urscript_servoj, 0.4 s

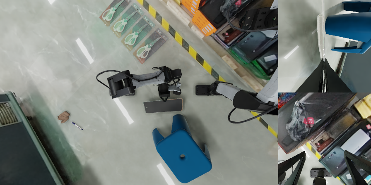R joints -13 78 98 -84 -6 -11, 278 -356 307, 44 0 -90, -1 -100 0, 98. L joints -76 111 66 -58 54 15, -59 -8 78, -81 -8 -57, -57 -7 82, 3. Camera 23 -4 853, -4 21 -98, -2 -98 -21
servoj([-0.2271, 1.3617, 1.7022, -1.4630, -0.1005, -0.1928]) # right
rq_move(0) # right
servoj([-1.3226, 1.9340, 1.1590, -1.0148, 0.9412, 0.2571]) # left
rq_move(248) # left

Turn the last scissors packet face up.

servoj([-1.3290, 1.8168, 1.3635, -1.2945, 0.8678, 0.2889]) # left
rq_move(255) # left
